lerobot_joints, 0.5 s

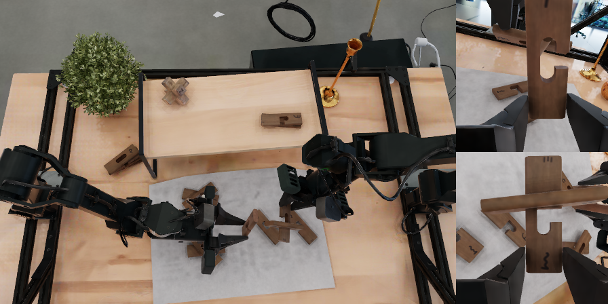R joints -3 76 47 -22 -19 -85, -28 -115 131, -28 59 -76, 12 80 58, 28. L joints -12 112 39 63 -10 -16, -79 -16 105, -4 -98 -19, -97 -1 24, 28. Camera -201 26 926, 35 -2 -94, -2 -100 1
{"right_j1.pos": -3.3, "right_j2.pos": 76.2, "right_j3.pos": 46.7, "right_j4.pos": -22.1, "right_j5.pos": -19.1, "right_j6.pos": -85.4, "right_grip.pos": 35, "left_j1.pos": -11.8, "left_j2.pos": 112.5, "left_j3.pos": 38.7, "left_j4.pos": 63.2, "left_j5.pos": -9.9, "left_j6.pos": -15.6, "left_grip.pos": 35}

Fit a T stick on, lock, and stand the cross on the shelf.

{"right_j1.pos": -3.3, "right_j2.pos": 76.2, "right_j3.pos": 46.7, "right_j4.pos": -22.1, "right_j5.pos": -19.1, "right_j6.pos": -85.4, "right_grip.pos": 0, "left_j1.pos": -11.9, "left_j2.pos": 116.7, "left_j3.pos": 39.7, "left_j4.pos": 71.3, "left_j5.pos": -11.0, "left_j6.pos": -5.6, "left_grip.pos": 0}
